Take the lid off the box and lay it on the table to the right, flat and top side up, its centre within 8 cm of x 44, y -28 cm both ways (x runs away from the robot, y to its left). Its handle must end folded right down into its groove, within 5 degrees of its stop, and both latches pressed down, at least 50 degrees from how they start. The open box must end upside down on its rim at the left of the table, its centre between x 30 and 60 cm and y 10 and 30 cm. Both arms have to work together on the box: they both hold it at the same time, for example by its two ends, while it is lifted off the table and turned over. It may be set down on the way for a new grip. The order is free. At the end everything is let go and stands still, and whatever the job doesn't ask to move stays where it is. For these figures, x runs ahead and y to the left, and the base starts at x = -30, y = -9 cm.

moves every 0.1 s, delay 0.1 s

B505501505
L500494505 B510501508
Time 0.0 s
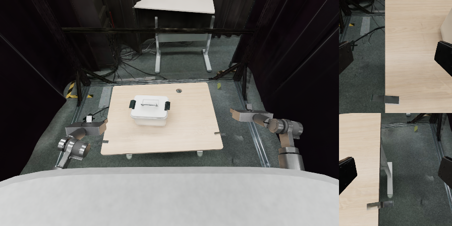C555 R602696391497570572600505500094e609651257 L392703377499566575600499502094e389654239 E500556

L499494505 B515502511
L500496503 B518503513
L500496503 B519503513
L500496503 B519504513
L500498501 B519504514
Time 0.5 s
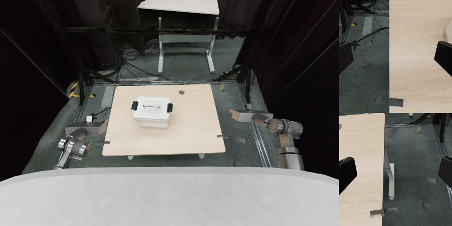C556 R604696393496570572600505501094e613652258 L395703377498566575600499503094e393654239 E500556

B518504514
B518503514
B518503514
B519503514
B519503514
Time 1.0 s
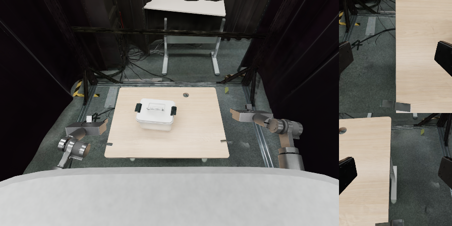C556 R600697391496570572600505501094e609653257 L390704375498566575600499503094e389655236 E500556

B519504514
B519504514
B519504514
B519503514
B519503513
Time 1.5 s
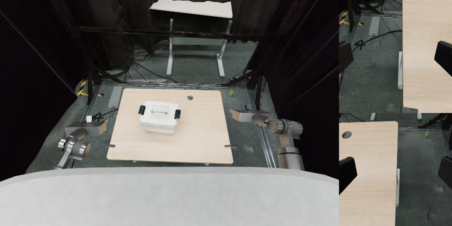C556 R601699390497570572600505499094e607655255 L391706378500566575600499501094e387657239 E500556

B518503513
B518504514
B518504514
B519504514
B519503514
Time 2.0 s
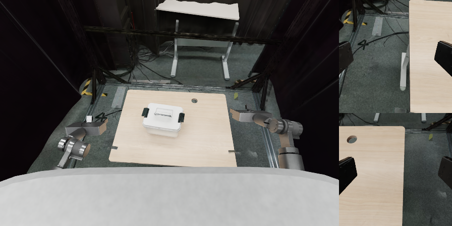C556 R603699391496570572600505501094e611654256 L393705376499566575600499503094e391656237 E500556

B519503514
B519503514
B519503514
B519503514
B519504514
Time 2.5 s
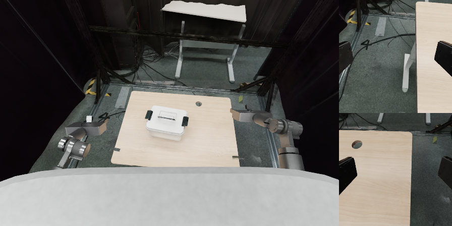C556 R601703389495570572600505503094e612658254 L392710370497566575600499505094e393661231 E500556

B518504514
B518504513
B518503513
B519503514
B519503514
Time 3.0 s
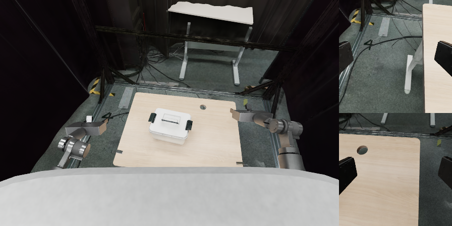C556 R601702389496570572600505500094e609657254 L391709375499566575600499502094e388660236 E500556

B519503514
B519504514
B519504514
B519504514
B519503514
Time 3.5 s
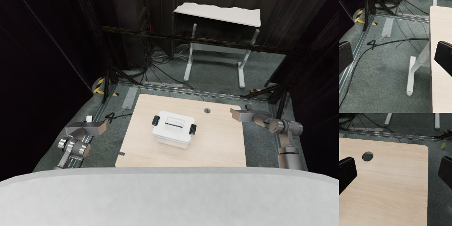C556 R600698389497570572600505499094e607653254 L391705377499566575600499501094e387655238 E500556

B519503513
B519503513
B519503514
B519503514
B519503514
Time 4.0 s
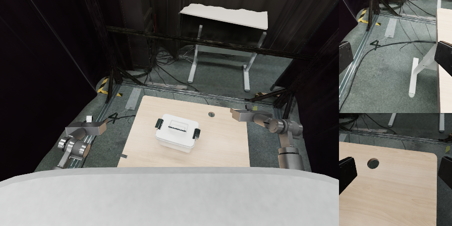C556 R602699390497570572600505500094e610655255 L392706377499566575600499502094e389657238 E500556

B518503514
B518504514
B518504514
B519504514
B519503514
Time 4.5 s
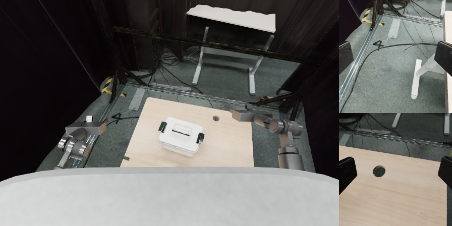C556 R601701388497570572600505499094e608657253 L391708376500566575600499501094e387659237 E500556

B519503514
B519503513
B519503513
B519503514
B519503514
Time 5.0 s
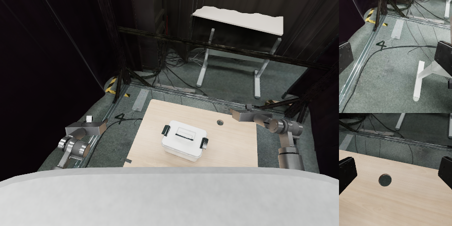C556 R605695389497570572600505500094e612651254 L395702376499566575600499502094e392653237 E500556

B519503514
B519503514
B519504514
B514503510
B509502506
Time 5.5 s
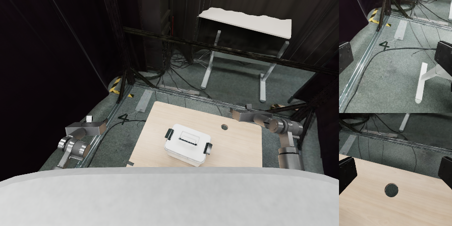C555 R601697394496570572600505501094e610652258 L392704378498566575600499503094e390655239 E500556

hold
hold
hold
hold
hold
R495498496499498499460
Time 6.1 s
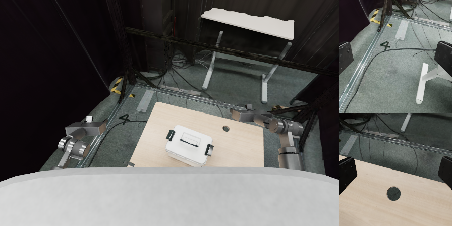C556 R602697389497570572600505499094e608653254 L392704377500566575600499501094e388655238 E500556

R489496493498496497460
R477492485495491494475
R466489477493487492491
R457486471491485490500
R452484468490483488500
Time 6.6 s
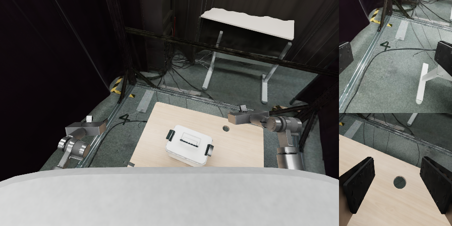C556 R587693378494578563598494518050e606653255 L392704377500566575600499501094e388655238 E500556

R449483468490481488500
R449486467490481488500
R448488467490481488500
R448490466489481488500
R447492466489481488500
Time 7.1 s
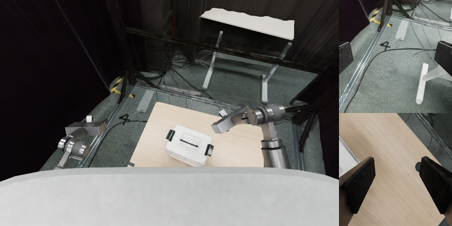C556 R559686360494590542581480555050e596651265 L392704377500566575600499501094e388655238 E500556

R448494467490481487500
R447496466490481487500
R447497466490481488500
R453498470491483490500
R459498474492485491500
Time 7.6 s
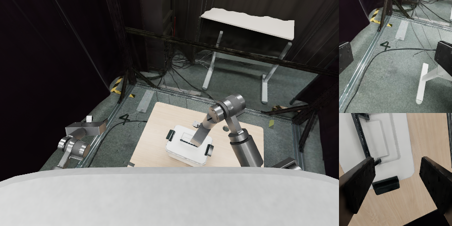C556 R532685341503597524552478583050e580646276 L392704377500566575600499501094e388655238 E500556

R472499483494490493500
R483499491497494496500
R492499495499497499500
R498499499e503499504
Re503499505
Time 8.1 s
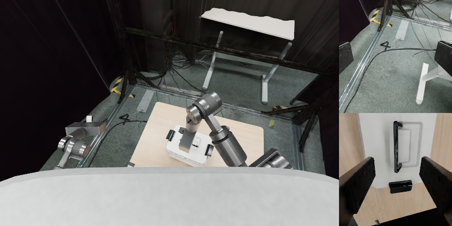C556 R523684336507598519541480589050e571642279 L392704377500566575600499501094e388655238 E500556

hold
hold
hold
R501507502500500499490
R501515503500500499490
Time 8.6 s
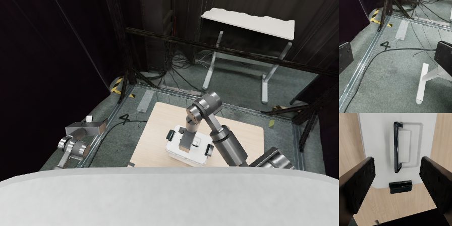C556 R523685336508598518540480589043e572643279 L392704377500566575600499501094e388655238 E500556

R502528508
R503541511500499500500
R503539509
R503532506e510503500
R503524504e509501502
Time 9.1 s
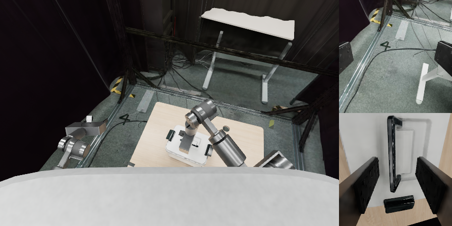C556 R524703340508598519540480590041e575644278 L392704377500566575600499501094e388655238 E500556

R503518504
R502508504500500500460
R502500504500500500460
R501498505500500500480
R501498504500500500493
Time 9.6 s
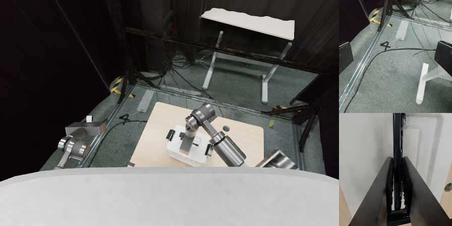C556 R525708342509598519539479590008e577645278 L392704377500566575600499501094e388655238 E500556

R501499503500500500493
R501499501500500500493
hold
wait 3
R500496500 L503499499498503501488
R500492500 L506499497497505503488
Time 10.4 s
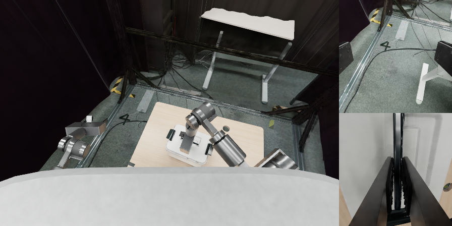C556 R526707343509598519539479590007e577644279 L393704376500567574600500499087e385655240 E500556

R500483501 L513497494494511506500
R500476501 L521496491491517508500
R503475500 L526494488488522511500
R506476498 L530492486485525514500
R515483497 L531491486485526514500
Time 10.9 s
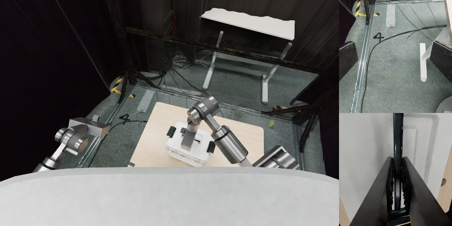C556 R527695343509598519539479590007e579643281 L404702370510581558592514464083e373650252 E500556

R522490496500499500493e521503502 L532491487485527513500
R529496494e528505498 L532491486485526514500
R533499494500499500493 L532490487485526514500
R541501492500498500493 L533490487485527513500
R548501490 L533489487486527512500
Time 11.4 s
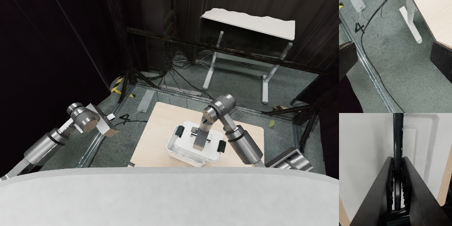C556 R543692340508598520537479591007e592645280 L422698362509596525557516419083e370641280 E500556

R550501490500499500493 L542488483487528507500
R550501490500498500493 L551486480488529502500
R551501489 L558485478494523489500
R551501490499499500493 L560484476498516477500
R550501490 L553487477501509471500
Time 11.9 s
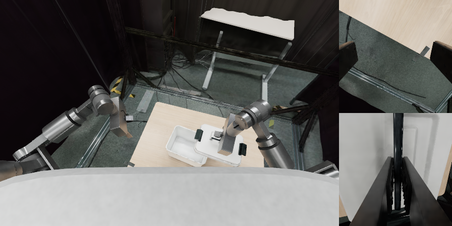C556 R570693335507598519534480592007e614648271 L450690351525597504514501401083e378636292 E500556

R550500489500499499493 L546489480503503467500
R549501489500498499493 L542491480503500467500
R547501490 L541491481503499467500
R540500492500499500493 L535493483502500472500
R531500494 L528494486501500477500
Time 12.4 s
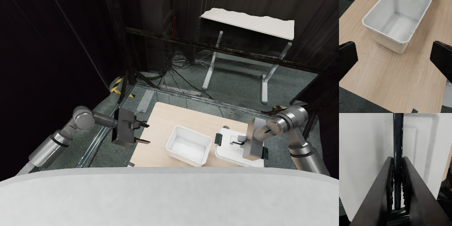C556 R594693330507598519532479593007e633645261 L474685341576565508510500401083e373646271 E500556

R521500496 L519496490501499484500
R512500497 L512497494500499490500
R506500499 L506499497500500496500
hold
hold
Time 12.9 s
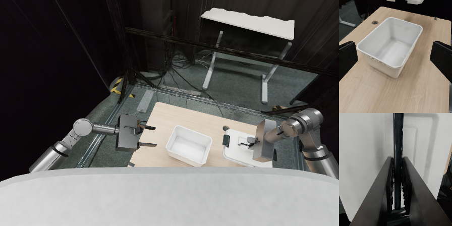C556 R600693329506598519532479593007e640645257 L480683339586551509511500401083e374650263 E500556

hold
R500507500e501507500 L500507500e500507500
R500514500e501514500 L500514500e500514500
R500518499e500517500 L500517500e500517500
R500518499e500517500 L500517500e500517500
R500517500e500517500 L500518500e500517500
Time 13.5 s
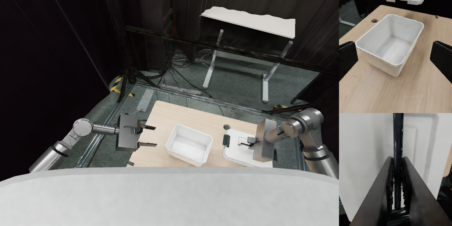C556 R601692325507598520533479592007e640643253 L480682336586550509510500400083e374648261 E500556

R500517500e499518500 L500518500e500517500
R500517500e500518500 L500517500e500518500
R500518500e500517501 L500517500e500518500
R500518500e500517500 L500517500e500517500
R500517500e500517500 L500517500e500517500
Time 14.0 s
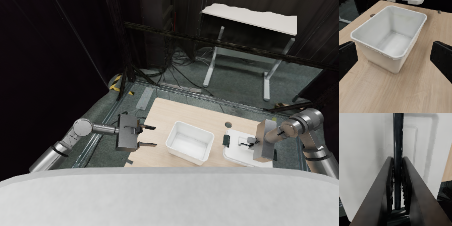C556 R601695328506598520531479593007e641646257 L481685338586551510511500401083e375652262 E500556

R500517500e500517500 L500517500e500517500
R500518500e500518500 L500518500e500517500
R500518500e500518500 L500518500e500518500
R500518499e500518500 L500517500e500518500
R500517500e500517500 L500517500e500517500
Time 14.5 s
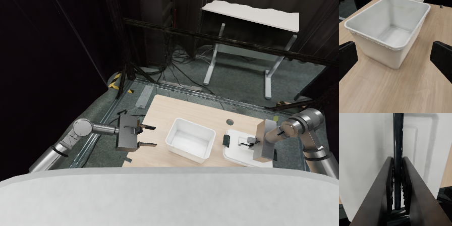C556 R602696327506598520531479593007e642647256 L481686337586551510511500401083e376653260 E500556

R500517500e500517500 L500518500e500517500
R500518500e500517500 L500517500e500517500
R500518500e500518500 L500517500e500518500
R500517500e500518500 L500517500e500518500
R500517500e500517500 L500518500e500517500
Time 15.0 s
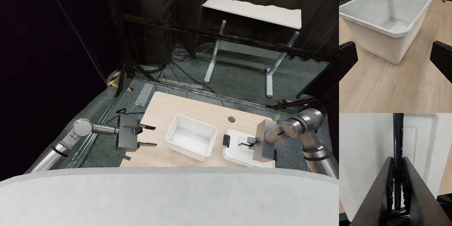C556 R600701326506598520532479593007e640651255 L479691336586551510511500401083e374657260 E500556

R500517500e500517500 L500518500e500517500
R500512500e500512500 L500511500e500511500
R500506500e500506500 L500505500e500506500
R500502500e500503501 L500503500e500503500
R500503500e500504501 L500503500e500504500
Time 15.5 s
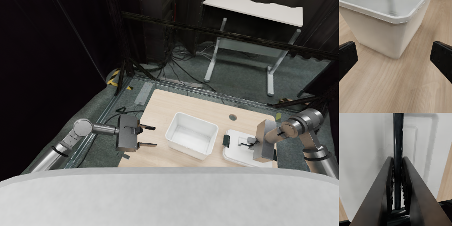C556 R604692324506598520532479592007e643643252 L483682335586551509510500401083e377648260 E500556

R500503500e500505501 L500502500e499505501
R500503500e501506502 L500503500e499506501
R500503500e500504501 L500504500e500504500
R500502500e500503501 L500502500e500503500
R500503500e500504501 L500502500e499504501
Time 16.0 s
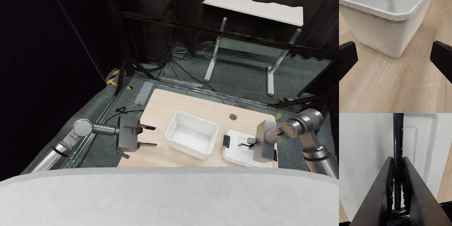C556 R604692324507598519532480592007e643643252 L483682335586551509510500401083e377648260 E500556

R500503500e501505502 L500503500e499505501
R500503500e501505502 L500503500e499506501
R500504500e500504501 L500503500e500504500
R500503500e500503500 L500502500e500503500
R500502500e500504501 L500503500e500504500
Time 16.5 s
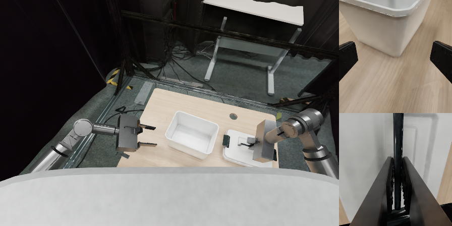C555 R603692331506598520533479592007e642643259 L483682343586550509510500401083e376648268 E500556

R500502500e500505501 L500503500e500505501
Re500504502 Le499504501
Re500502501 Le500502501
Re500500500 Le500500500
Re500500500 Le500500500
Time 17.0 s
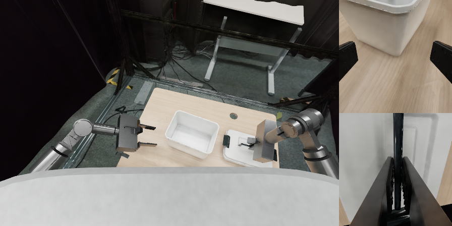C555 R603692331507598519533480592007e642643259 L483682343586550509510500401083e376648268 E500556

Re500500500 Le500500500
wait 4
R500504499
R500507499500499500493
R500506500
R500505499
R500503499500500500515
R500501500500500500515
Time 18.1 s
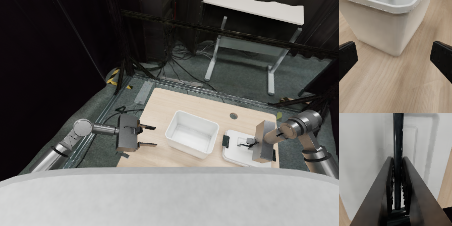C555 R603694331506598520532479592016e642643258 L483682343586550509510500401083e376648268 E500556

R500500500500500500506
hold
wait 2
R502500505
R503500510
R504502513
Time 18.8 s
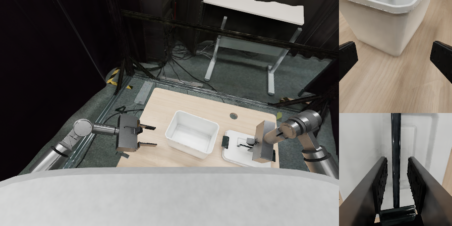C555 R604694333506598519532480592022e642643259 L483682343586550509510500401083e376648268 E500556

R505504515
R505505514
R504505513
R502499507
R500493501
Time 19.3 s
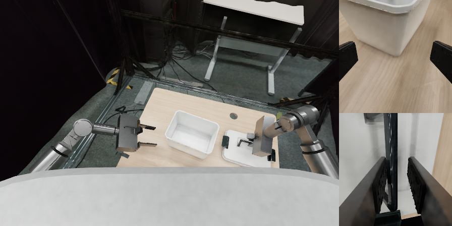C555 R607696339506598520532479592022e642642263 L483682343586550509510500401083e376648268 E500556

R499486498
R499480497
R501488502
R502498506
R502506508
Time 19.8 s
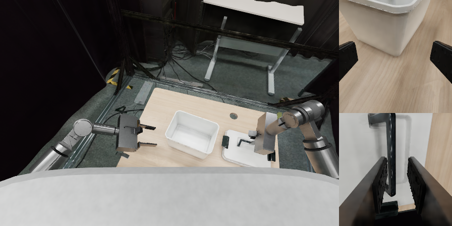C555 R606690339506598519532480593022e642641265 L483682343586550509510500401083e376648268 E500556

R503511510
R504513510
R503514509
R502513507
R501513505
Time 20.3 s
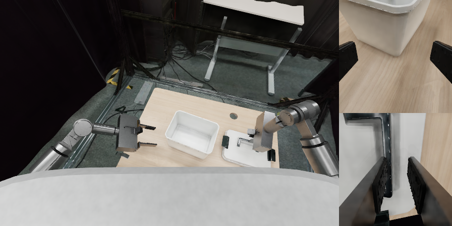C555 R608696344506598520532479592022e642641266 L483682343586550509510500401083e376648268 E500556

R501510502
R500507500
R500504500
hold
R500492500500500499478
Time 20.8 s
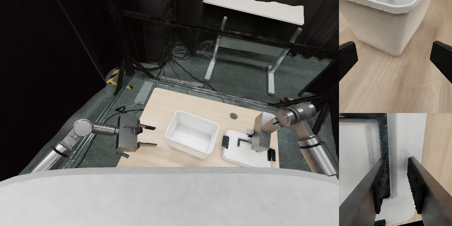C555 R609699345506598520532479592022e642641266 L483682343586550509510500401083e376648268 E500556

R501484499499500499478
R510482492497500497500
R519483484496500494500
R530492475494501490500
R539500467492501487500
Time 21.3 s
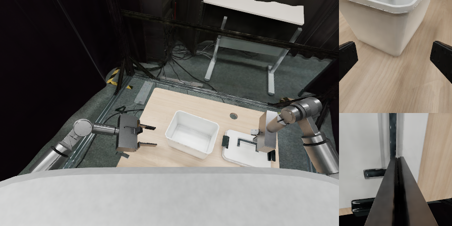C555 R616691338515598513531483594000e645639267 L483682343586550509510500401083e376648268 E500556

R543501463491501486500
R544501462490501485500
R532501473493500489500
R519501484495500494500
R509501492498500497500
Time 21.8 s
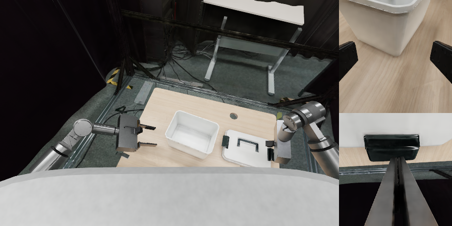C555 R634692322536593499529490595000e651637265 L483682343586550509510500401083e376648268 E500556

R502500498
hold
hold
hold
R503509501497501492500
R505518502494501483500
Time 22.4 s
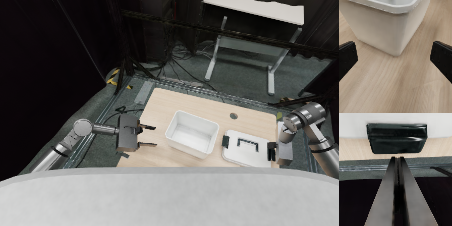C555 R636694321542591496529491595000e650637265 L483682343586550509510500401083e376648268 E500556

R501519501496500489500
R498516502
R499514500
R499512500
R498509501
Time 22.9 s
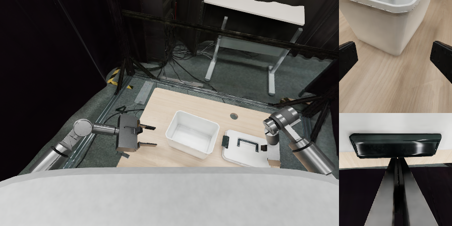C555 R636702322550586493528491596000e644639268 L483682343586550509510500401083e376648268 E500556

R497507501
R497505501
R498504500
R500494500
R501485500
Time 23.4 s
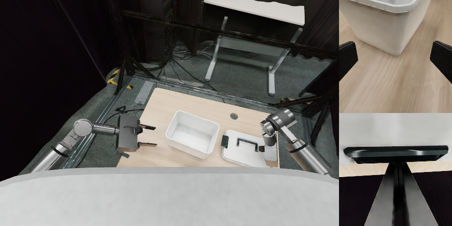C555 R635703322550586493528491596000e644639269 L483682343586550509510500401083e376648268 E500556

R500475499
R502466499500500501500
R491474504502500506500
R480484508504500510500
R466492511505500515500
